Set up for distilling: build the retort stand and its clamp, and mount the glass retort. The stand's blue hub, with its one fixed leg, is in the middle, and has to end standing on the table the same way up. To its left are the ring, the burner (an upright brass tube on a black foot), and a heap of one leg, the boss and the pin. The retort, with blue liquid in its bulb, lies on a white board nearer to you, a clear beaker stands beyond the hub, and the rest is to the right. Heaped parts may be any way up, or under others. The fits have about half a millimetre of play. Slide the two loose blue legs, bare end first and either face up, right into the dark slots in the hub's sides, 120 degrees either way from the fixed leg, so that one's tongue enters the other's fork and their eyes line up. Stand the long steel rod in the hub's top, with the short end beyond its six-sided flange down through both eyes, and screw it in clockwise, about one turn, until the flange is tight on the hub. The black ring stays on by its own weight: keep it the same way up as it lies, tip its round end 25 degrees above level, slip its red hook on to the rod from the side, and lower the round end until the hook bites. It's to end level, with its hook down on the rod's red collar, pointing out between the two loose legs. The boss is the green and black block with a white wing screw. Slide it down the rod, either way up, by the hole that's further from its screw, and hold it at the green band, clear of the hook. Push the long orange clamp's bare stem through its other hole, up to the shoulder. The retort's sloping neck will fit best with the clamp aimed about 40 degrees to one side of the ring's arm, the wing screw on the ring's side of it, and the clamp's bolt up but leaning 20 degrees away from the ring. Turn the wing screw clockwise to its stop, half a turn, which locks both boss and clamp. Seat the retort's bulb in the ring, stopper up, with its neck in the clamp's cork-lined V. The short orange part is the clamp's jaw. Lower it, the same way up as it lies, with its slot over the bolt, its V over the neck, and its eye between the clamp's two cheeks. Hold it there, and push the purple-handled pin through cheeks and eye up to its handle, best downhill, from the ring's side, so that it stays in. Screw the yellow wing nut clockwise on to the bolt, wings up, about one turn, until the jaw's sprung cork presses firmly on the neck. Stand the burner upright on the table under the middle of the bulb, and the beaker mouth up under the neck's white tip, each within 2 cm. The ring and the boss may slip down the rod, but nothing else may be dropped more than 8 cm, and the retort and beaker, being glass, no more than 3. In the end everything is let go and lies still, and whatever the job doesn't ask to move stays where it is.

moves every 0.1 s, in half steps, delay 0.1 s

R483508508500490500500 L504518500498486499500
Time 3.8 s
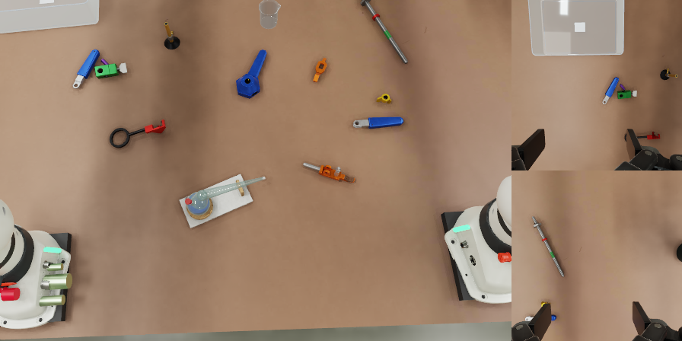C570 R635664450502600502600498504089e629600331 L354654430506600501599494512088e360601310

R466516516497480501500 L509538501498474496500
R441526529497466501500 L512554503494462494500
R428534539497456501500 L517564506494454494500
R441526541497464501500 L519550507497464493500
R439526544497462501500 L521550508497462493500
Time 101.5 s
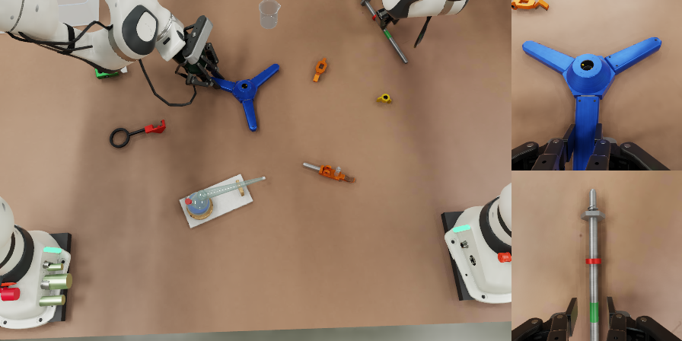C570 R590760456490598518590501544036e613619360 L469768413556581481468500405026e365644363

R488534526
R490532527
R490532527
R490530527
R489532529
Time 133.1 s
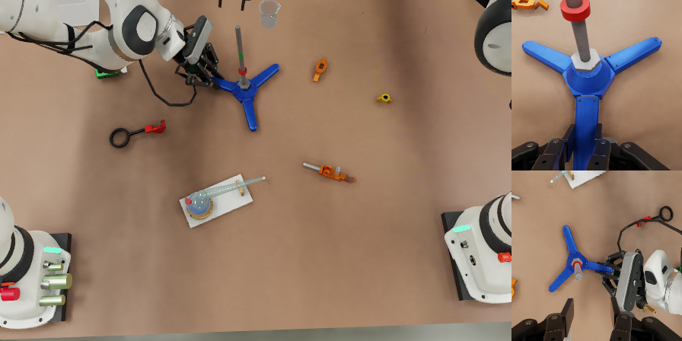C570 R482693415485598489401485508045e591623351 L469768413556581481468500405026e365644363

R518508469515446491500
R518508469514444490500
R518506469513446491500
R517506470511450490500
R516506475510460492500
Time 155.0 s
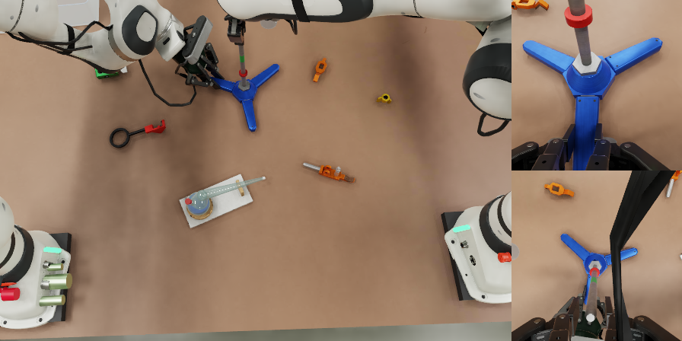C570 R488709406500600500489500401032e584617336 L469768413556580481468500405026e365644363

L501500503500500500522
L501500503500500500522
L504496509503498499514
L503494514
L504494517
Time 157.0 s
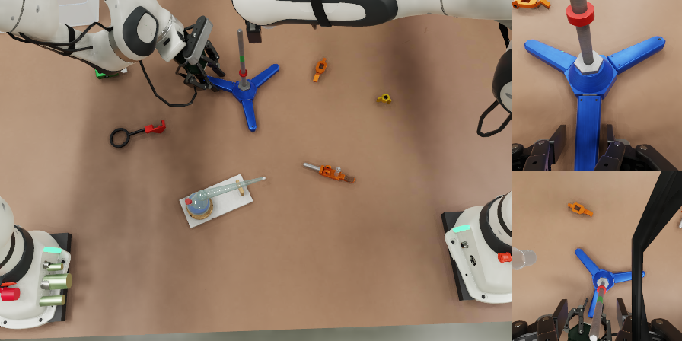C570 R497704407506599508502508400058e590611332 L469769413556581482469501405048e366644363

R605536469511470493500 L487460501
R603536468510468495500 L468446491495498508508
R603536468509466494500 L447438478490496515508
R596532471509468494500 L437438469489494521505
R593532474506468494500 L416444454488490526500
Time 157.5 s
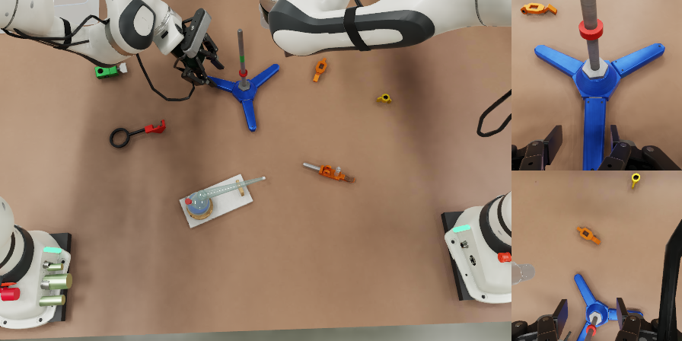C570 R516711404513598517523514404058e600604326 L468763415555581482470500405057e365640361

R587532475505468496500 L401454444491488530500
R586534476505466496500 L388460434491486532500
R565526480504474498500 L404470442493488526500
R565528480503474499500 L401472439493486526500
R565530480501472498500 L398474437494482527500
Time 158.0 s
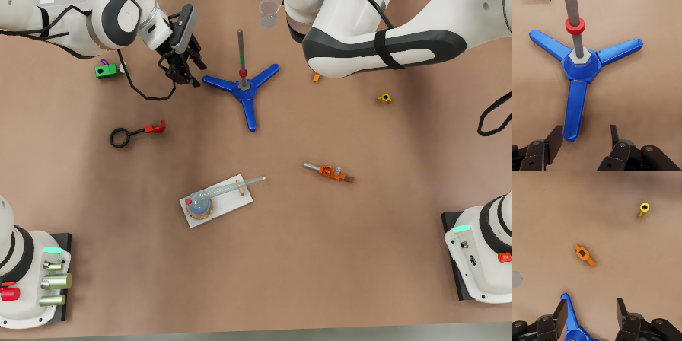C570 R530718402516596522541514410058e607601322 L457756410546587483477493403056e364627352

R571536481502470497500 L389472432492478531500
R557526484501476498500 L409476442494480525500
R557530482501474498500 L405476440497478524500
R558532483500472500500 L401478435497474524500
R566538482499468497500 L392480431498470525500
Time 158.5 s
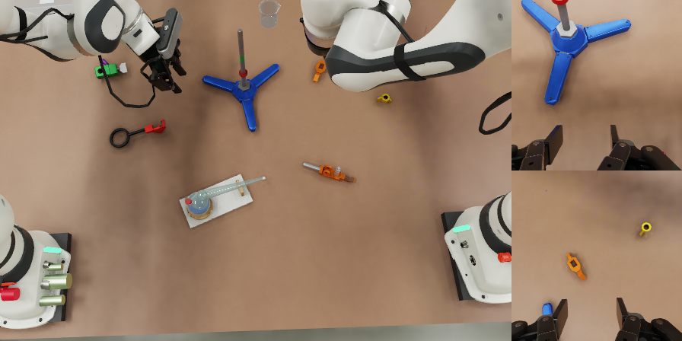C570 R539724401517595525556511418058e611600320 L444752402537592485488488401056e365617341

R571546481499466497500 L385486432501466524500
R572548480497464498500 L382490432504462524500
R569548477497464498500 L383494435507462523500
R568546479496464500500 L384502433506460520500
R568546479496464500500 L385506434507458519500
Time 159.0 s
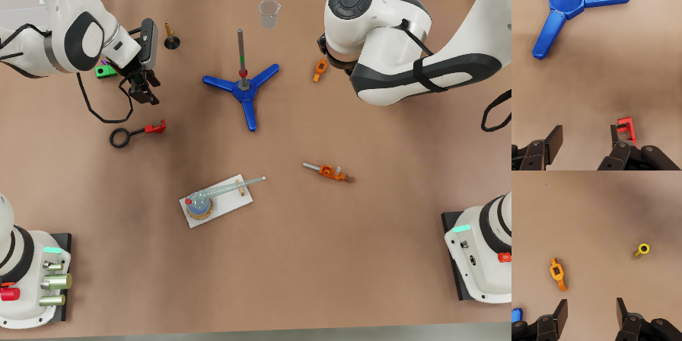C570 R551733399517595526572506431058e613599320 L429750393529595490508487401056e366608328

R565544480494466501500 L389510436506460516500
R565544480494464501500 L389514436506460513500
R566544478493464503500 L389514436506458513500
R563544479495464504500 L392516439505460510500
R567548476493462503500 L392516439506464509500
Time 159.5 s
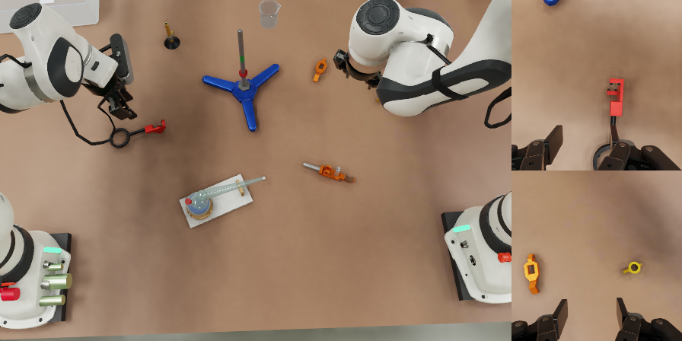C570 R563742398515595526586501448058e615599322 L413753384525597498533490406056e369603315

R567552476492462505500 L396516441506466506500
R557546477492466505500 L409514449504472505500
R551544480492470505500 L423510458504478505500
R541540484494474506500 L436508466504482505500
R536536485494476506500 L444506472502486504500
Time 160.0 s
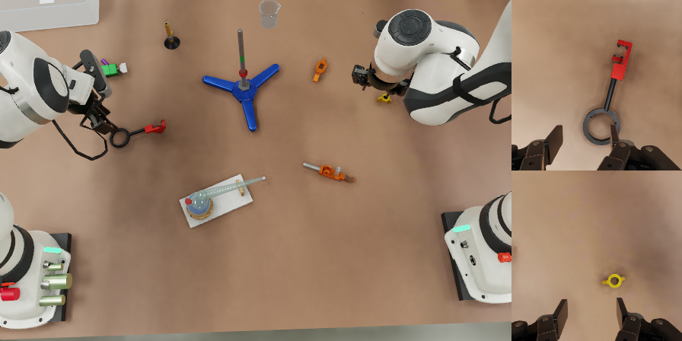C570 R574750396510596524594499466058e617599323 L402755377524597503549491414056e371601309

R530534486494480506500 L450506475502488504500
R522526488496484507500 L456506479501492506500
R518522490497488505500 L463504484501494506500
R516518489498490506500 L469504485501496506500
R516518489498490506500 L471502486
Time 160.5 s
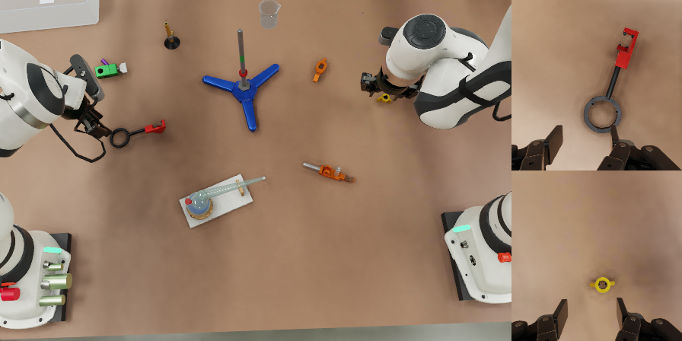C570 R579755395507597522598498478058e616600327 L397756374524597505555491417056e371600306

R516518489498490506500 L473502487
R516518489496490507500 L473502487
R514516490497492505500 L476502489
R509512489498496506500 L484500492
R504508490498498506500 L492500497
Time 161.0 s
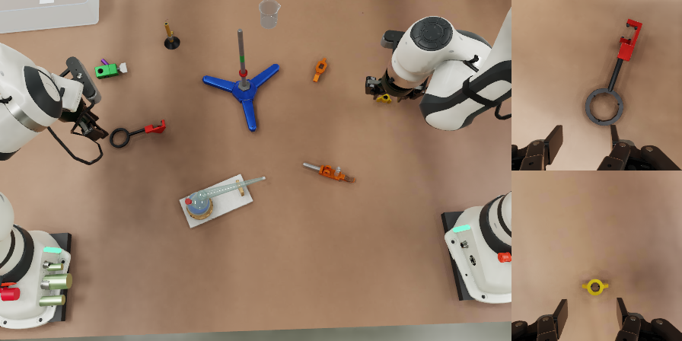C570 R582757395506597522599497484058e616600328 L395756373522597506556492418056e371600305

R502506489498498506500
R501504491498500506500
R501504491500500507500
R501504491498502506500
R502504494
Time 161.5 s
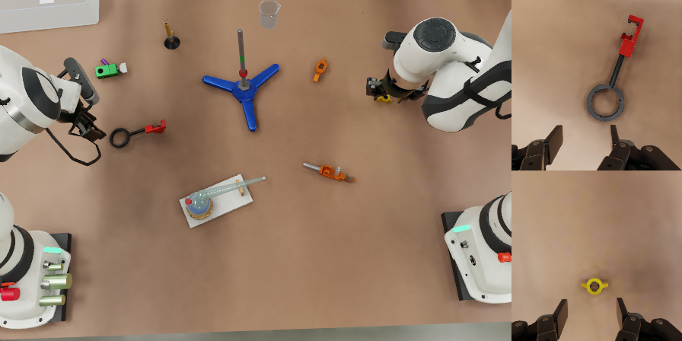C570 R582758395505598521599499485058e616601329 L393756372521598506556493418056e372600304

hold
hold
R496500500
R497500498
R497500498
